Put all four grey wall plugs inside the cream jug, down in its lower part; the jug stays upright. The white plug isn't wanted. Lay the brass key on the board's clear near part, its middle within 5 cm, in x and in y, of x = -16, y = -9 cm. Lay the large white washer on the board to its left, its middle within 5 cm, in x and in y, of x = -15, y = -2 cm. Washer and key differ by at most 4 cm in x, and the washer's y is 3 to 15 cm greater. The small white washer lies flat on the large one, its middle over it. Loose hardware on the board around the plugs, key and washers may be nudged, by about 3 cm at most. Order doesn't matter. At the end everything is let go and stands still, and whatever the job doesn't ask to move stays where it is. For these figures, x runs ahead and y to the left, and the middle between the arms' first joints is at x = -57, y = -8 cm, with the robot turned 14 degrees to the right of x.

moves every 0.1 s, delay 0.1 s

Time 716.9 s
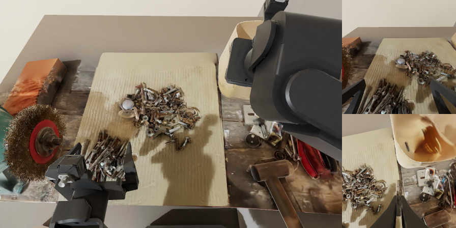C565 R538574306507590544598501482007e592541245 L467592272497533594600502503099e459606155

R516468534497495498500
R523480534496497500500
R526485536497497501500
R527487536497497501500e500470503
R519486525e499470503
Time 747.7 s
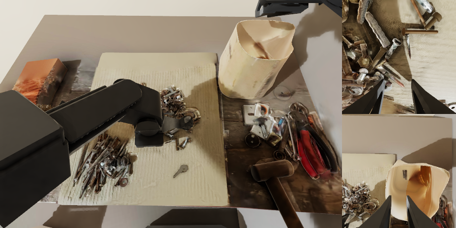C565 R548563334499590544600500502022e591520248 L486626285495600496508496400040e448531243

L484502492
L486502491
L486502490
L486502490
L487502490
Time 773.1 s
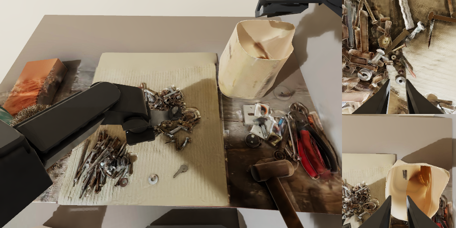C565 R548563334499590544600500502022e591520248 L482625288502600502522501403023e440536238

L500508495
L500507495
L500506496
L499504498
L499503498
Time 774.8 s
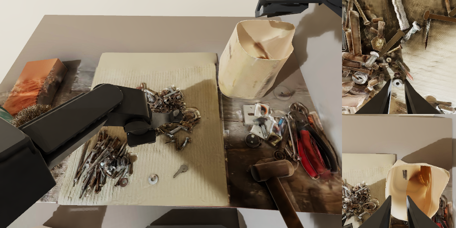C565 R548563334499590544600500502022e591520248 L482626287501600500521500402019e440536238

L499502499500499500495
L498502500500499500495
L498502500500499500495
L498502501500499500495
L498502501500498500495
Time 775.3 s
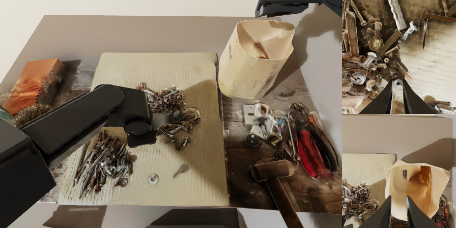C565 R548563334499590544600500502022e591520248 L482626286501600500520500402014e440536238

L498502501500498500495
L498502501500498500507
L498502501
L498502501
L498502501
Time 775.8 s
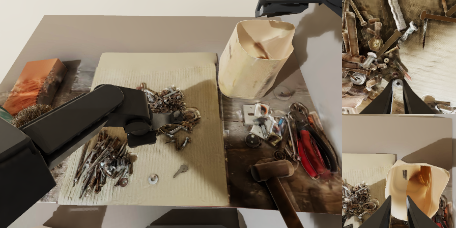C565 R548563334499590544600500502022e591520248 L482626286501600500520500402014e440536238

L498502501
L498502501
L498502501
L498502501
L498502501
L498502501
L498502501
L498502501
L498502501
L498502501
L498497501
L498491501
L498482501
L500474501
L502463497
L504459491
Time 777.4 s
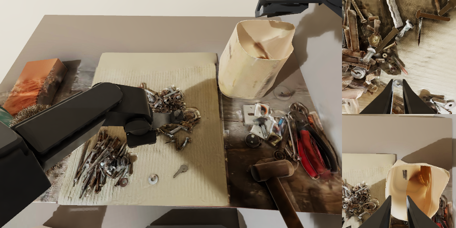C565 R548563334499590544600500502022e591520248 L482622285498600499522499402014e438534238

L510470476502502497500
L515481468502502496500
L517487461500503497500
L512491474499502497500
L513493474499502496500e487506491
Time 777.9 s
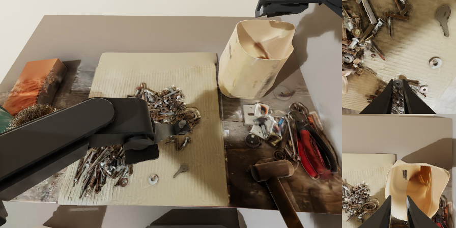C565 R548563334499590544600500502022e591520248 L484614274498600501522501402014e429531233

L510493472
L511493466
L509493474
L507499484
L504505490
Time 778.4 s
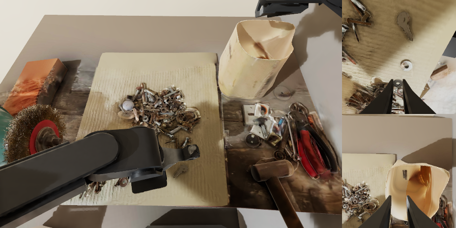C565 R548563334499590544600500502022e591520248 L489614261500600500521500402014e425534230

L502508490
L502506492e500500500
L501503495e500497501
L500502495
L502498499
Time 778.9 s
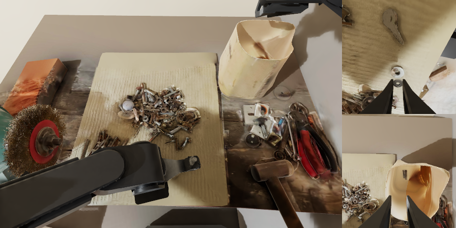C565 R548563334499590544600500502022e591520248 L490620257500600499522499402014e425536230

L502500497
L501502495
L501502495
L501500496
L501497499
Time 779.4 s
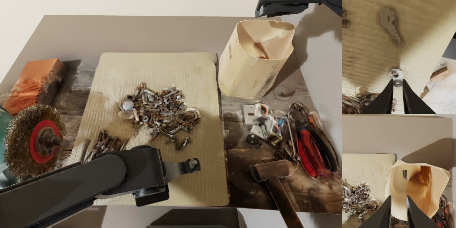C565 R548563334499590544600500502022e591520248 L490621256500600500522500402014e425537230

L501497499
L502496499
L501496499
L501497500
L501498501
L500498501
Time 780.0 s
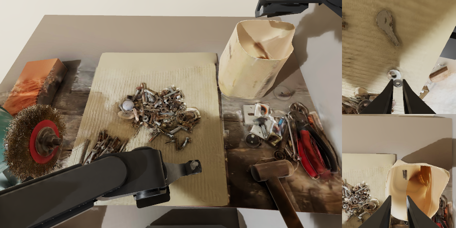C565 R548563334499590544600500502022e591520248 L490621255501600500521500402014e425537230

L500498501
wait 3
L499503503
L498506504
L497507506
L496507506
L497509504
L499511501
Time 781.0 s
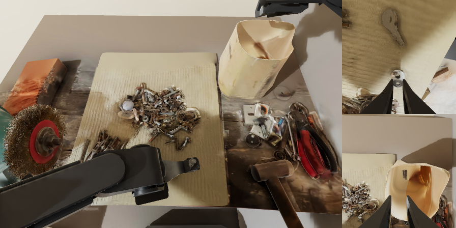C565 R548563334499590544600500502022e591520248 L490622257501600501521500402014e425537230

L500510500
L500508499
L500506500
L500505499
L500505499
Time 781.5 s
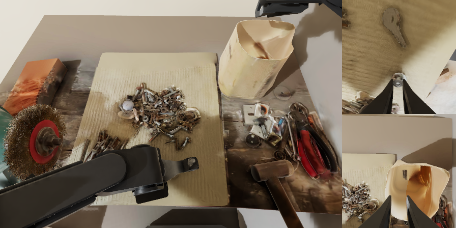C565 R548563334499590544600500502022e591520248 L490624258502600501522500402014e426538230

L500505499
L500505499
L500504499
L499502500
hold
hold
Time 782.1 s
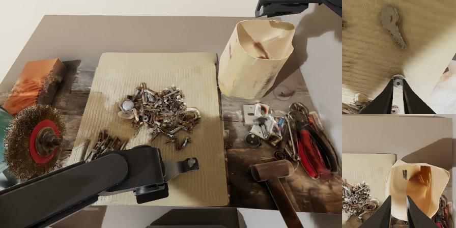C565 R548563334499590544600500502022e591520248 L490625257501600500522500402014e426539230

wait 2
R493502495499495499500 L500501500
R486504490497490498500 L501502500
R479506484495486496500 L501501499500500501514
R477508482495484495500 L501500499500500500510
R474507481495482495500 L501499499500500500505
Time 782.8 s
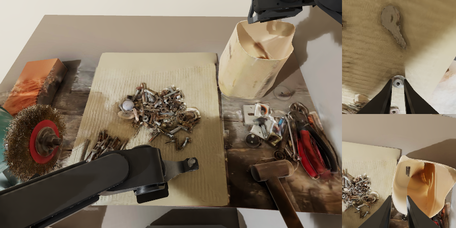C565 R543564330497592539599497516022e590520248 L490625258500600500522500402021e427539230

R472507479495482495500 L501498499
R472507480496482495500 L501492499
R471507480496481495500e491491502 L501486499
R469507480497482494496e487488502 L500472499500499498500
R470501482500482492500 L501459499501497496500
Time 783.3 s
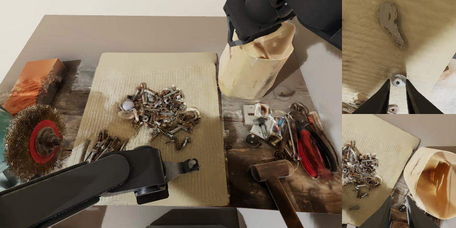C565 R534571320494596528589492545022e589519249 L489624256499600499522499402024e426538230

R475492489501487496500 L499466503503498496500
R476496488500487496500 L497473498503494492500
R475501485499484494500 L493475492503488489500
R472506482499481494500e484488501 L487477488504486488500
R472508482500479496500e485488501 L488483485503487488500
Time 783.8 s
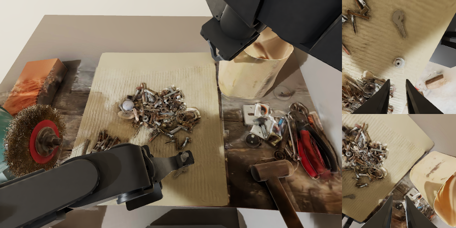C565 R524573313496597524574486566019e585517249 L486611256509599505535502406024e417533224

R481510486502479495500 L492487483503488488500
R484515487501480497500 L491485484505487488500
R485520486500480498500 L490484485506487489500
R485524484499480498500 L490484485506487489500
R486529483499480497500 L491484486507487489500
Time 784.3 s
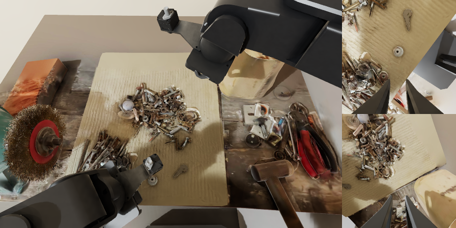C565 R517580307492597523544482588019e582516249 L480607250524595518557501418024e404533209

R486530484499480497500 L490484486507487490500
R487528486500481498500 L490485485507488491500
R489527488500482498500 L490484486508488491500
R490527487499482497500 L490484486509488492500
R489527488500482497500 L489484486509487492500
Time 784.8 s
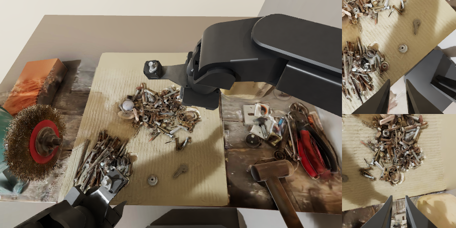C565 R512593300487597520509482598019e578520249 L474602246532587538576500435024e396532195

R488527488500481498500 L491484485509488492500e489500472
R489528487500481498500 L490485485509488493500e490500474
R490528488500482497500 L490485486510487494500
R490527487500483497500 L491484487509488495500
R492517493500490498500 L498488489505494496500
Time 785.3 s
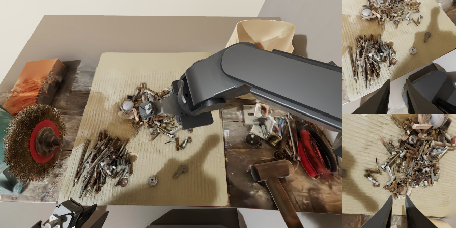C565 R507605294484597516474481595019e571523249 L467597240528575560590501457024e391532184

R495516495500495499500 L501492494502499498500
R496516498501496500500e493512498 L501493500
R496519495499496500500 L499493501
R493517493498497501500 L499494501
R493510497 L499494501
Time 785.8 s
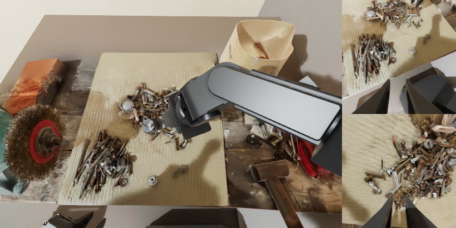C565 R507614292483598514464481591019e567527248 L467596238528573563591500460024e391532182

R494507498500498500500 L500495501
R496509498500497500500 L500497500
R496511497
R496510496500498499500
R496508497
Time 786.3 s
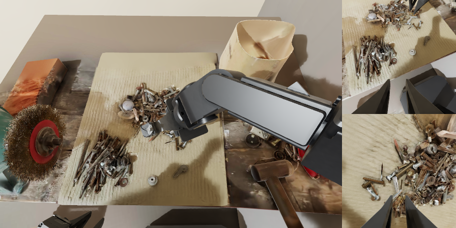C565 R505617291482597514461480590019e565529248 L467595238528572564592500460024e390531182

R496505497
R496503498
R496503498
R496503498
R497503498
R497502498
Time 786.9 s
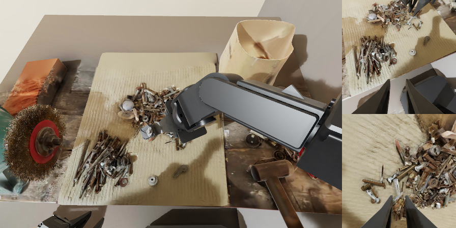C565 R505618291482597514461480590019e564530248 L467595238528572564592500460024e390531182

hold
hold
hold
hold
R501506500500498500500
R502512500500496500500
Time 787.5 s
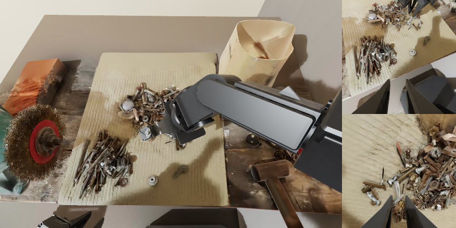C565 R504619291482597514460480589019e563530247 L467594238528572564592500460024e390531182

R504514499499497500500
R503512500
R502508501
R500506501
R500506500
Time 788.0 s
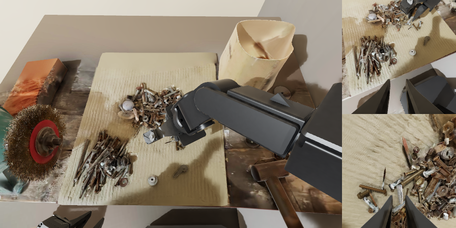C565 R505624291481597512457480588019e561532247 L467594238528572564592500460024e390531182

R500506500
R501505500
R500504500
R500503500
R500504500
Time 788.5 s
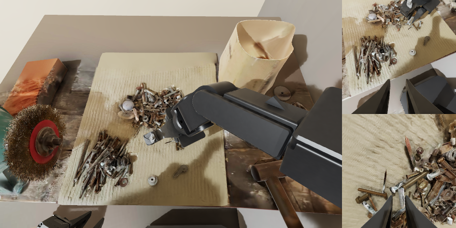C565 R505626291481598512456481588019e559534246 L467594238528572564592500460024e390531182

R500504500
R500504500e502507499
R500504500500501500495e502507499
R501505499499502501495
R501504499499502501495
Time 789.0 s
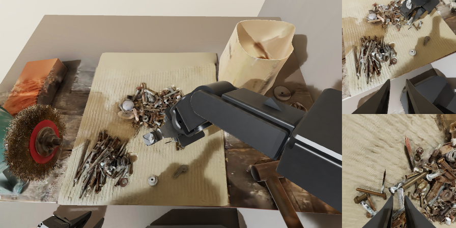C565 R505626291482598513455481587015e559534246 L467594238528572564592500460024e390531182

R502504498
R502504499
R502503499
R502504499
R502504499
R503504499500500500495
R502504499500500500495
R503503498500500500495
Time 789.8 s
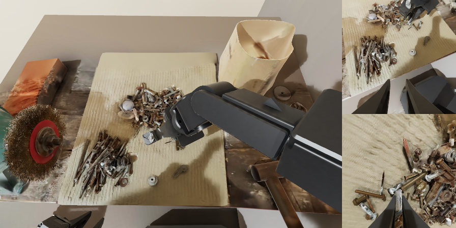C565 R505626291481597513456480588008e559535246 L467594238528572564592500460024e390531182

R503503498499500499495
R501502497499500500495
R501502498500500500495
R501502498499500500507
R501502497
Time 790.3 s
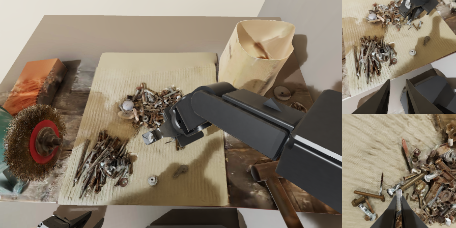C565 R504626291481597513457480588006e559535246 L467594238528572564592500460024e390531182

R501502498
R500502498
R501502498
R501502498
R500502498
R501502499
R501502498
R501502498
R501502498
R501502499
R501502499
R501502499
R501496498
R501491498
R501482500
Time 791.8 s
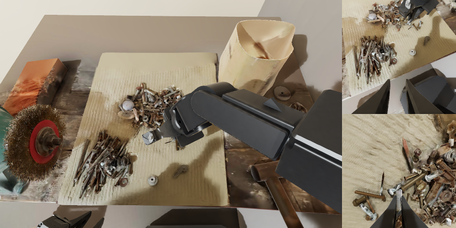C565 R505626291482598512457481588006e560535246 L467594238528572564592500460024e390531182

R500473503
R500458509502502501500
R500445516503504503500
R504442524504510503500
R509448525504516502500
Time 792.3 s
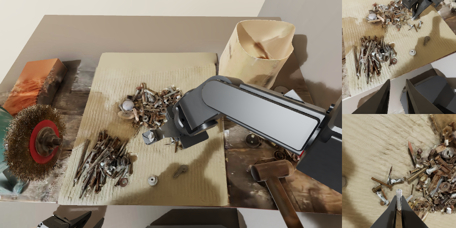C565 R507617288483598509462485591006e567532248 L467594238528572564592500460024e390531182

R511460523503518503500e526491502
R510463521502517503500e524493501
R509465520502518504500
R509468517502518503500
R510469516501517502500
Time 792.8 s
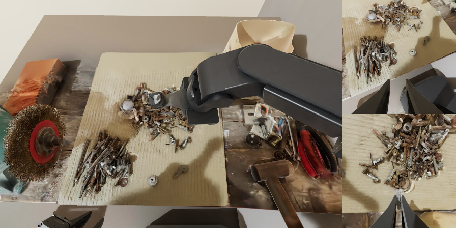C565 R513604296485598514495485599006e578529249 L467594238528572564592500460024e390531182

R510468517502517502500
R510467518502518503500
R510465517502518503500
R511464519503518502500
R509463518503517503500
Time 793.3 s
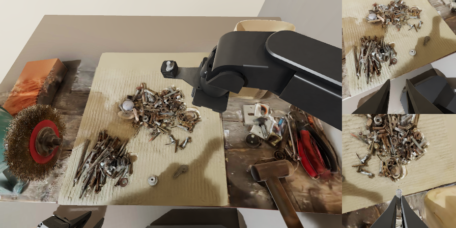C565 R519597301489598516529487595006e585529248 L467594238528572564592500460024e390531182

R510461519504517503500
R511459520504518502500
R511458520504518502500
R510458520504517503500
R511458519504517503500
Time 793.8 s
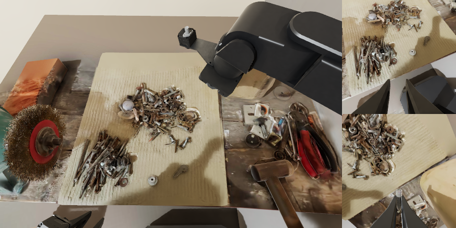C565 R525588307493598519558488580006e589527248 L467594238528572564592500460024e390531182

R512459520504518502500e503471502
R511459520504518502500e501468502
R515458523506518500500
R518465522504518502500
R521470523503518502500
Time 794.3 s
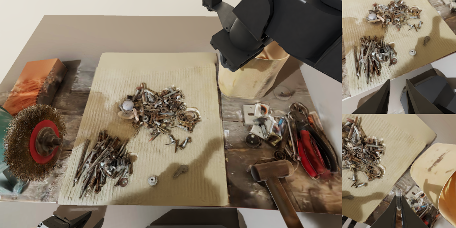C565 R531578313496597523581490557006e590521248 L467594238528572564592500460024e390531182

R528472529503520503500e499478501
R531472532503520504500e497476501
R524473526505512500500
R522479524503512501500
R525482525503515503500
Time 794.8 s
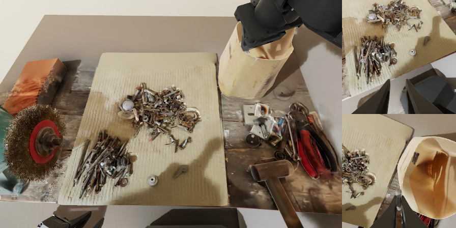C565 R542575322498597523594494534006e589518249 L467594238528572564592500460024e390531182

R523480524503514502500
R519481523503512503500
R515481524504513504500
R515480523504512503500
R511486518504509502500
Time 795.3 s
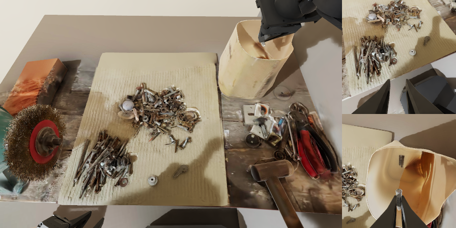C565 R555576331500597523599497513006e587518249 L467594238528572564592500460024e390531182

R504490516505506502500
R500493512505504502500
R498495509504503502500
R498497507503502502500
R498495507502503501500
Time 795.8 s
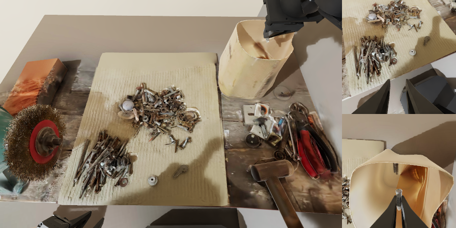C565 R559579335500596528600498505006e584519249 L467594238528572564592500460024e390531182

R497492507502502501500e489492501
R496491508503502501500
R501491509504502499500
R500490508503502500500
R497489505
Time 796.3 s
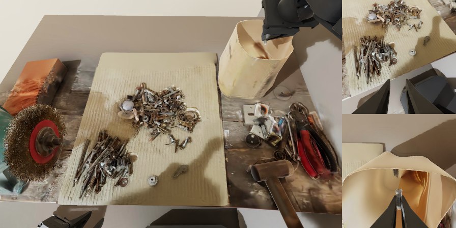C565 R559582337499595530600500502006e581520249 L467594238528572564592500460024e390531182

R495488504
R495486504
R494486504
R495486505
R495487504
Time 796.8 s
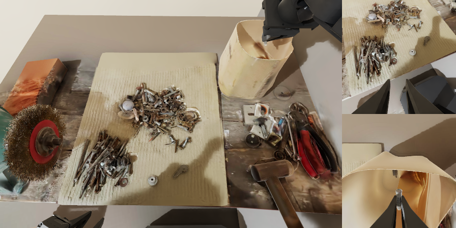C565 R560582337499596529600500501006e581520249 L467594238528572564592500460024e390531182

R497488504
R499489504
R500493503
R499498501
hold
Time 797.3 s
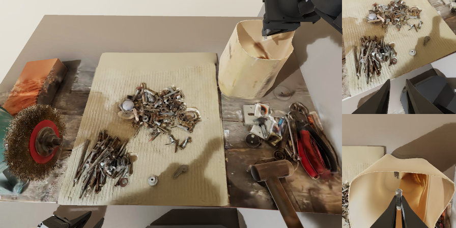C565 R558579338499595531600500502006e580518249 L467594238528572564592500460024e390531182

hold
hold
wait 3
R499509501504500500500
R498517502507500500500
R494526499507497500500
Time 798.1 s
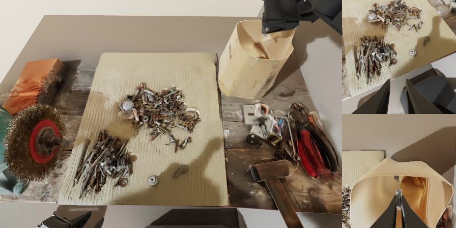C565 R557579340500593536600500500006e580519249 L467594238528572564592500460024e390531182

R501533499506499500500
R504531501506500500500
R503525503507500500500
R502523504506500500500
R502523502505500500500
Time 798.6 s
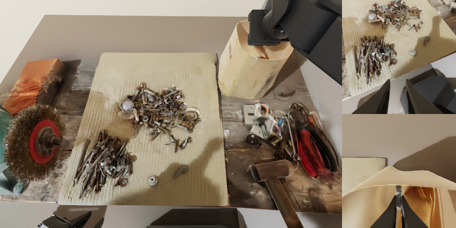C565 R555590343499586551600500503006e582527249 L467594238528572564592500460024e390531182

R505521501504501500500
R502519499
R502516499501500500500
R502513500502501500500
R500515499
